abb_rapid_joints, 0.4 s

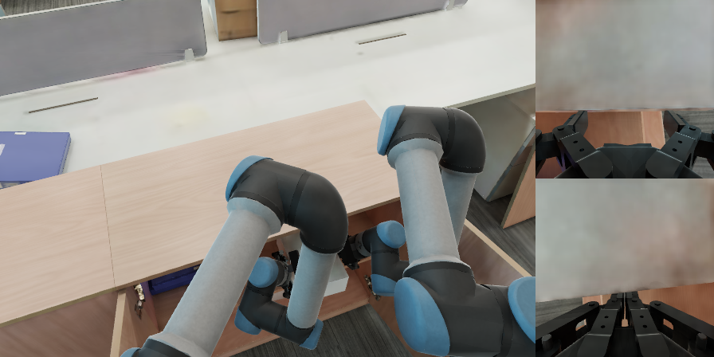R joints -205 -4 121 -223 -68 -111, 457 -212 111, 38 24 -89, 92 -7 38, 1. L joints -224 -2 109 -225 -97 53, 451 -30 101, 27 -42 -87, -94 7 -33, 85. Camera -65 233 1263, 61 -22 -76, -35 -94 0
T_ROB_R: MoveAbsJ [-205.2,-3.7,121.4,-223.4,-67.8,-110.7], vmax, fine, tool0;
T_ROB_R: g_MoveTo 1.0;
T_ROB_L: MoveAbsJ [-223.5,-2.5,108.8,-225.5,-96.8,52.9], vmax, fine, tool0;
T_ROB_L: g_MoveTo 84.7;

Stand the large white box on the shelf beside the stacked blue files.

T_ROB_R: MoveAbsJ [-204.4,-3.2,118.2,-221.4,-67.2,-109.5], vmax, fine, tool0;
T_ROB_R: g_MoveTo 0.0;
T_ROB_L: MoveAbsJ [-222.0,-1.6,104.8,-222.9,-98.2,54.9], vmax, fine, tool0;
